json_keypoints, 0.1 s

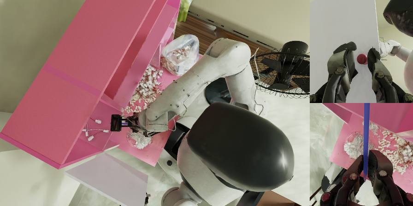R 368 123 426, 38 38 -84, 62 -78 -7, 7. L 158 303 560, 27 -48 83, -85 -53 -3, 17. Camera 250 79 1233, 11 -13 -99, -78 -62 0
{"right": {"points": [322.1, 77.0, 527.7, 359.2, 133.2, 427.4, 376.1, 112.0, 425.5]}, "left": {"points": [125.8, 360.6, 460.2, 142.5, 293.0, 559.7, 173.9, 312.7, 560.9]}}

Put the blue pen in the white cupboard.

{"right": {"points": [341.6, 106.2, 526.7, 381.0, 158.3, 425.5, 393.3, 142.6, 424.2]}, "left": {"points": [125.8, 360.6, 460.0, 143.0, 293.3, 559.5, 173.6, 312.5, 560.7]}}
